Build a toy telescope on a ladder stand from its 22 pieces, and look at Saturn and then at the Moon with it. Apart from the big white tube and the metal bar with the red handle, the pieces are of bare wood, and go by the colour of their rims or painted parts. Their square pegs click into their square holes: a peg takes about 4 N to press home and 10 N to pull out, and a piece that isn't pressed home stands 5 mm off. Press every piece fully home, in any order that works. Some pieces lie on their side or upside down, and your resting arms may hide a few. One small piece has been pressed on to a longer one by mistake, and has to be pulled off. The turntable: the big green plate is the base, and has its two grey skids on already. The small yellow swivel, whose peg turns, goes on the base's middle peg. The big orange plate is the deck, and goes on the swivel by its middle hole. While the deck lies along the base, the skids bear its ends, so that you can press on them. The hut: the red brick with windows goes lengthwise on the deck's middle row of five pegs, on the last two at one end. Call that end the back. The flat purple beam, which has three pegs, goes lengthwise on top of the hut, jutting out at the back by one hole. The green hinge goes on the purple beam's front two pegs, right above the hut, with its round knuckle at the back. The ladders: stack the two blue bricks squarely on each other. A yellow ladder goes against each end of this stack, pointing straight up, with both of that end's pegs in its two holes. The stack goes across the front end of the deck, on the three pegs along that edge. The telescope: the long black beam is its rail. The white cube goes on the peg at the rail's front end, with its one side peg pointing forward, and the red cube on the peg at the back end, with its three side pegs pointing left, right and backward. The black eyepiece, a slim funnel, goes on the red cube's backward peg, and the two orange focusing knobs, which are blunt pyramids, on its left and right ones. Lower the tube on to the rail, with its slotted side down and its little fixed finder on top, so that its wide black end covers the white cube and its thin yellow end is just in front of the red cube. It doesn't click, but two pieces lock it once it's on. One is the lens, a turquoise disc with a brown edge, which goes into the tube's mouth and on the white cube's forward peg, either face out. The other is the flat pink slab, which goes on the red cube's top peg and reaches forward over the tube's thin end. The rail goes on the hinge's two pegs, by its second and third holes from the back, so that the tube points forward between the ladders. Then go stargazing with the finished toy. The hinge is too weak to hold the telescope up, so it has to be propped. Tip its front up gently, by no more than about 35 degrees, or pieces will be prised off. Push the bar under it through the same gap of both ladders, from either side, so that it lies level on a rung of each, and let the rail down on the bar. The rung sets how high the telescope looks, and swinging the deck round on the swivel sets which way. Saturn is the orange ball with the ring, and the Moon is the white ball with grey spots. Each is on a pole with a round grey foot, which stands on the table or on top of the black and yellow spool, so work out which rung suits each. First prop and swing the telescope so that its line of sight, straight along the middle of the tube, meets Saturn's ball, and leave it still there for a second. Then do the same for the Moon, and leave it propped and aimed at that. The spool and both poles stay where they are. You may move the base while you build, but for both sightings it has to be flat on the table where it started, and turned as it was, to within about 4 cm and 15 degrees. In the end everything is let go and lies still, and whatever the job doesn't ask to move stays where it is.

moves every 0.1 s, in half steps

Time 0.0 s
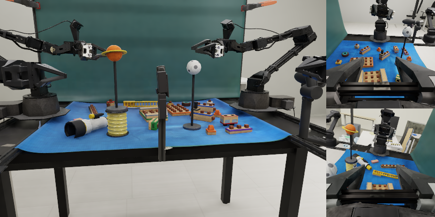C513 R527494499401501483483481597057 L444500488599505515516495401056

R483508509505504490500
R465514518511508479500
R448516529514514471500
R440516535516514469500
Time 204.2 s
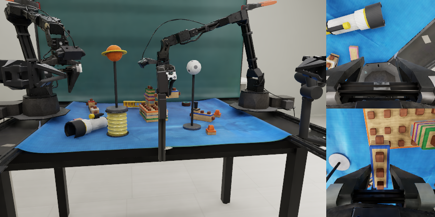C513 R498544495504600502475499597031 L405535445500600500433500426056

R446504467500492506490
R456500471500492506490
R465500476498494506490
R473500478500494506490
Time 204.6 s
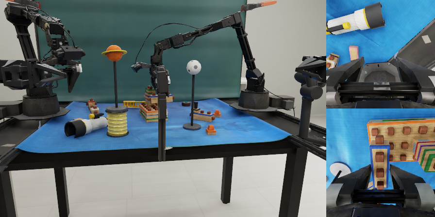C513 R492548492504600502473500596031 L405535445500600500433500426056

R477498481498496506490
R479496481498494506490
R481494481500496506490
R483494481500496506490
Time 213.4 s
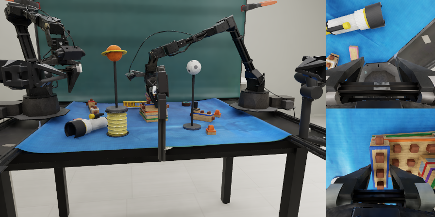C513 R487556488503600503476498597031 L405535445500600500433500426056

R498520500495500518490
R498520500495500516490
R500520500498500506490
R500520500500500496490
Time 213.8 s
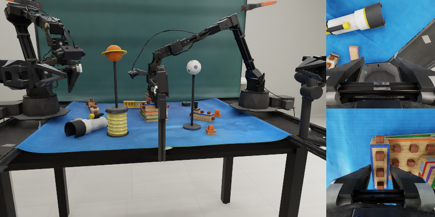C513 R487556488495600501476498597031 L405535445500600500433500426056

R500520500503500490490
R500508500503500490490
R500494500500500494490
hold
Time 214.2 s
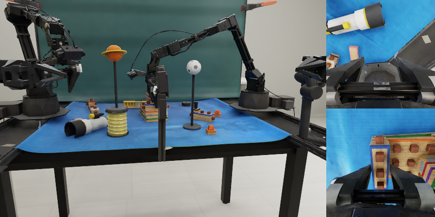C513 R487556488499600502476498597031 L405535445500600500433500426056

hold
hold
hold
hold
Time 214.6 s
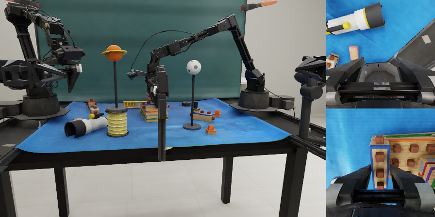C513 R487556488500600502476498597031 L405535445500600500433500426056

hold
hold
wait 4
R498500500502500500514
R498498500502500500513
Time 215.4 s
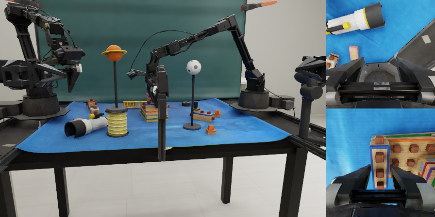C513 R487556488500600502476498597038 L405535445500600500433500426056

R500500500500500500509
hold
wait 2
R502478500
R502456500 L500498500
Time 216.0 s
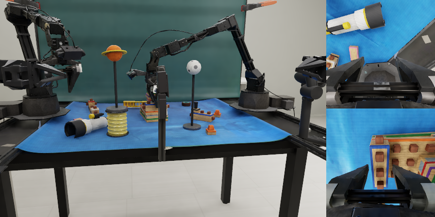C513 R487555488501600502476498597042 L405535445500600500433500426056

R512432507500494502514
R517412513500486504514
R513424513500488506507
R529438526502482504500
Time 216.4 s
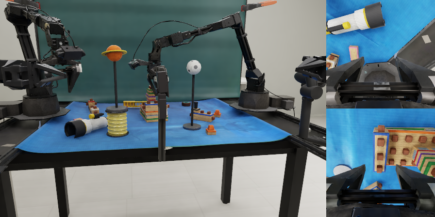C513 R490545489501600502468498595055 L405535445500600500433500426056

R540440532502474504500
R546440535504474504500
R550442541504474504500
R558446541504472502500
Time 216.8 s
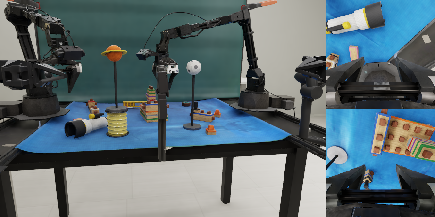C513 R497535494498600504451495587055 L405535445500600500433500426056

R554454537504476502500
R558460539504474502500
R564462540504470502500
R558470537504476500500
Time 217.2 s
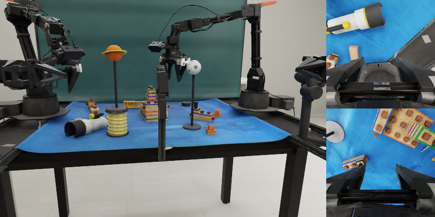C513 R507528499495600506436493576055 L405535445500600500433500426056

R560472537504476500500
R568474536506470500500
R558480531504474500500
R562486532506472500500
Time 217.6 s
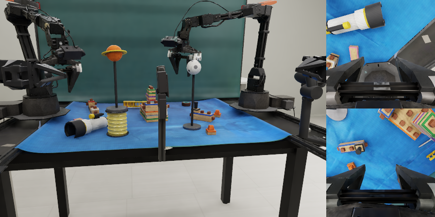C513 R517523504493599507423490563055 L405535445500600500433500426056

R570492532506466498500
R574498530508462498500
R571504528508462496500
R561514523510460497500
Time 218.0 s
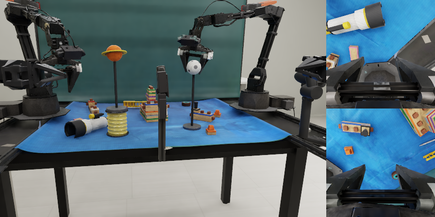C513 R529521508490599510410487541055 L405535445500600500433500426056

R555522519510460497500
R547528513510460495500
R539532510510458495500
R532536502510456495500
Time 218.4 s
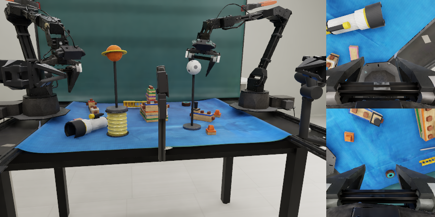C513 R537524511487598513402486515055 L405535445500600500433500426056

R526538497510458495500
R519542491510458493500
R515544489510456493500
R509548484510456493500
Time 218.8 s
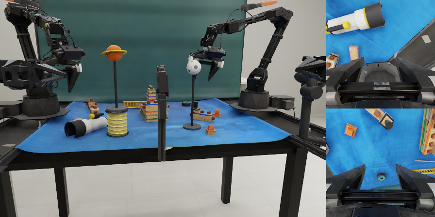C513 R539530509485598515402487487055 L405535445500600500433500426056

R503548482510458493500
R499554478510456493500
R497556474510456493500
R498558472510456493500
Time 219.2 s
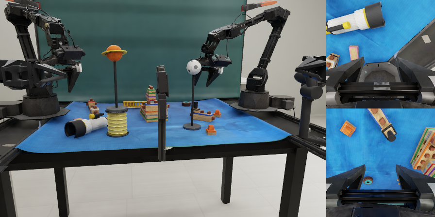C513 R538536505481597516409489461055 L405535445500600500433500426056

R498558468511456491500
R500558470511456491500
R502560468513456491500
R504560470510458493500
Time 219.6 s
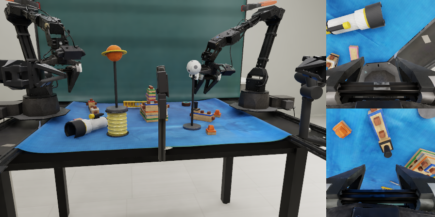C513 R536544498479596516422493437055 L405535445500600500433500426056

R507556474510462493500
R507546482508470492500
R509542488506478492500
R510538495506484492500
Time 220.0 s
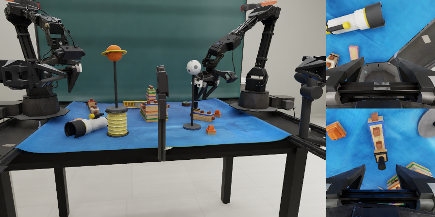C513 R536550494477596515434496425055 L405535445500600500433500426056

R510536497506486492500
R510532497504486494500
R512532499504488494500
R512530499504490494500
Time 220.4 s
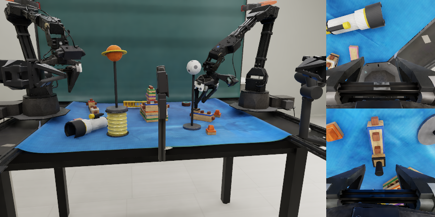C513 R535554493476596514440496420055 L405535445500600500433500426056

R512530499506490492500
R510526501506490492500
R512522503504494494500
R512516505504496494500
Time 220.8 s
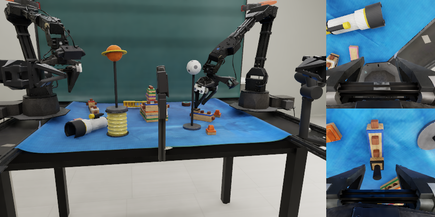C513 R535555492476596514443497418055 L405535445500600500433500426056

R512514507504498494500
R512514507504498494500
R512514505504498494500
R510512505
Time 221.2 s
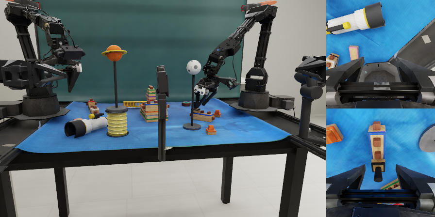C513 R536557492477596515443499418055 L405535445500600500433500426056

R506506502
R504502504
hold
hold
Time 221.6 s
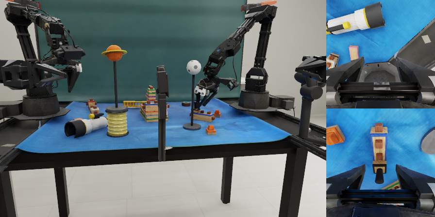C513 R537557493478596515444500417055 L405535445500600500433500426056

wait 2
R496522504498500502496
R494538508496500502500
R492536508
R491532510
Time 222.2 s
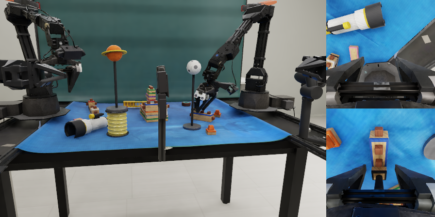C513 R536563493478597514445499416052 L405535445500600500433500426056

R492530508
R494528508
R494518508
R496514508
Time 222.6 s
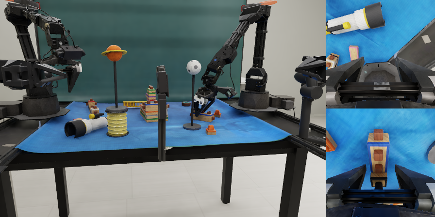C513 R535567494478597514445499416052 L405535445500600500433500426056

R496516508
R494516508
R494516506
R494516506
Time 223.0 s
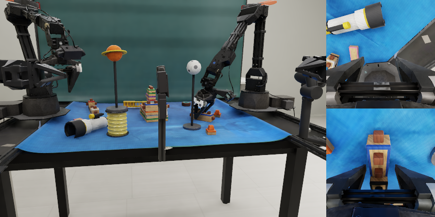C513 R535570494478597514445499416052 L405535445500600500433500426056

R498510506
R500504506
R500500504
R498500504
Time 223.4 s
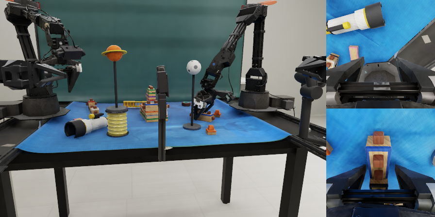C513 R535571494478597514445499416052 L405535445500600500433500426056

R498500504
hold
hold
hold
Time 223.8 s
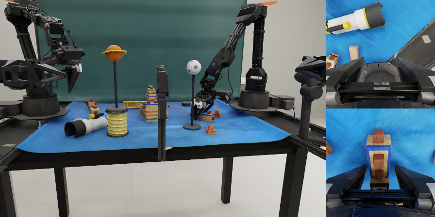C513 R534571495478597514444499417052 L405535445500600500433500426056

hold
R500500500500500500467
R500500500500500500467
R500500500500500500481
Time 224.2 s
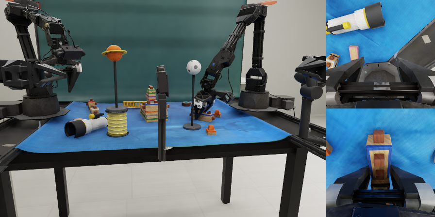C513 R534571495478597514444499417031 L405535445500600500433500426056

R500500500500500500490
R500500502500500500490
R500500500500500500490
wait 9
L505484514498498502500
L511466527496498504500
L520446541492496504500
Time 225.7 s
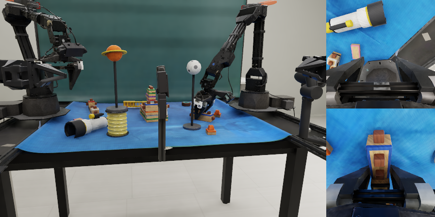C513 R534571495478597514444499417031 L406531447499600499433498426056

L521438547490496503500
L523432547486496503500
L524432545484496503500
L540426542478498499500
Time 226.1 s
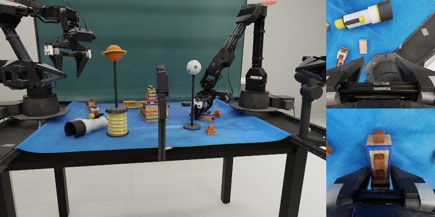C513 R534571495478597514444499417031 L411520456498600490433491426056

L556420539472500494500
L568436534474500493500
L573454526476500491500
L573464520478500491500
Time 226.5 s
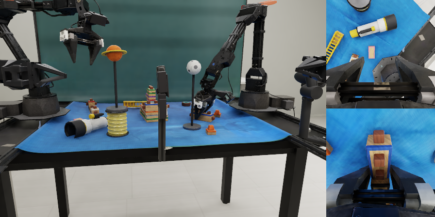C513 R534571495478597514444499417031 L423509461503597476431485429056

L575474518481500489500
L581484519483498489500
L583488519483498489500
L583494519483498489500
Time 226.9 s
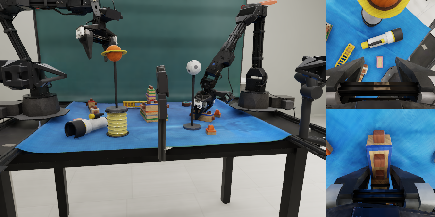C513 R534571495478597514444499417031 L436506465509594467430482431056

L583498523485496487500
L583502523487494487500
L583504527487494487500
L583506529487494487500
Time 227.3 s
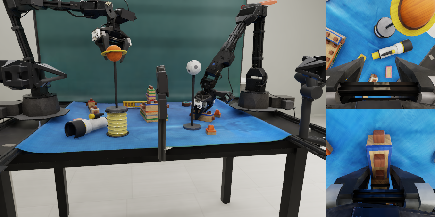C513 R534571495478597514444499417031 L451507469516590461431482430056

L581508529489494485500
L578510532489494485500
L578512534489494485500
L576510536491492485500
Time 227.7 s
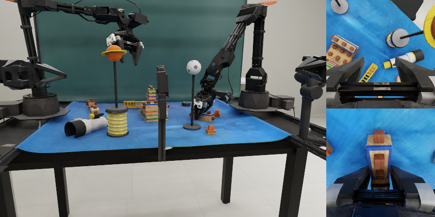C513 R534571495478597514444499417031 L464510475524587456432483429056

L574512540491492485500
L574514540491492485500
L572516544493492486500
L570516544493492486500
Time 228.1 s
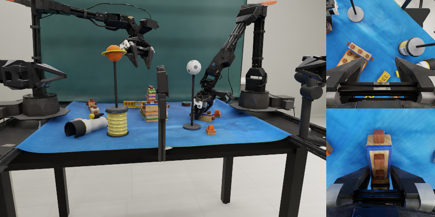C513 R534571495478597514444499417031 L477515481532583454433485427056

L570518546493490486500
L568520546493490486500
L568522546495490484500
L566522546497492484500
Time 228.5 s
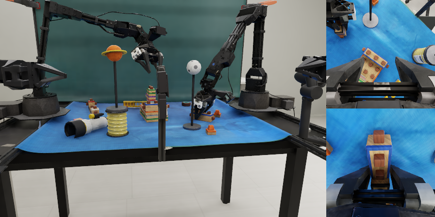C513 R534571495478597514444499417031 L488521489540579454436488424056

L564522544497492486500
L564524542497490486500
L562530540497490486500
L564530540499492486500
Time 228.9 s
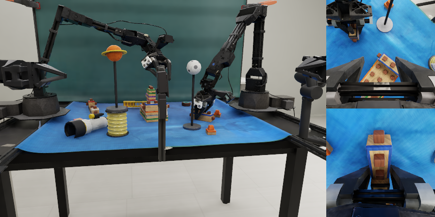C513 R534571495478597514444499417031 L499529495546577455439491421056

L562534532499492486500
L561536525499492486500
L561536523499492488500
L559538519501494488500
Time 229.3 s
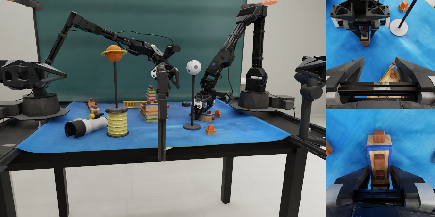C513 R534571495478597514444499417031 L510539500552574457442494419056

L557536513501494488500
L550530509501494490500
L540518504501496490500
L534508498501498490500
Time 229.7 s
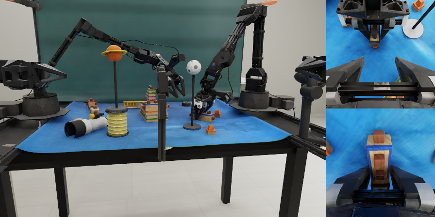C513 R534571495478597514444499417031 L517548502555573460445496417056

L530502494500500492500
L526500493498500494500
L522496493498500494500
L518494493500500494500
